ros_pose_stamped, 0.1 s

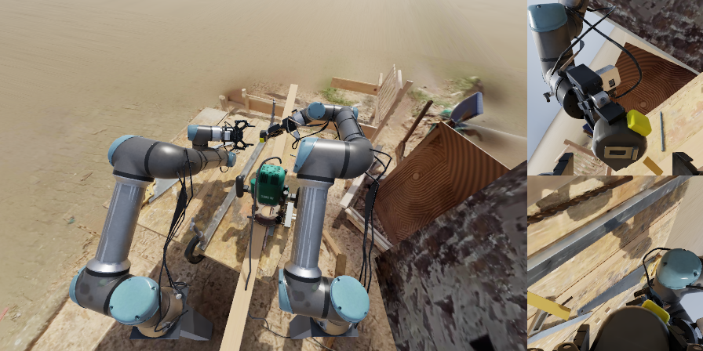R 749 -68 189, -19 89 -41, -63 21 75, 69. L 743 -17 201, 20 -95 -22, -56 7 -83, 87. Camera -127 -39 923, 64 -2 -77, -1 -100 2
right_pose: {position: {x: 0.7486, y: -0.0679, z: 0.1891}, orientation: {x: -0.334, y: 0.772, z: 0.530, w: 0.108}}
right_gripper: {position: 0.0693}
left_pose: {position: {x: 0.7433, y: -0.0171, z: 0.2007}, orientation: {x: 0.294, y: -0.722, z: 0.616, w: 0.110}}
left_gripper: {position: 0.0874}

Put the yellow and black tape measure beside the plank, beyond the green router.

right_pose: {position: {x: 0.7445, y: -0.0905, z: 0.1795}, orientation: {x: -0.357, y: 0.799, z: 0.477, w: 0.078}}
right_gripper: {position: 0.0298}
left_pose: {position: {x: 0.7395, y: 0.0058, z: 0.2047}, orientation: {x: 0.296, y: -0.722, z: 0.615, w: 0.110}}
left_gripper: {position: 0.0876}
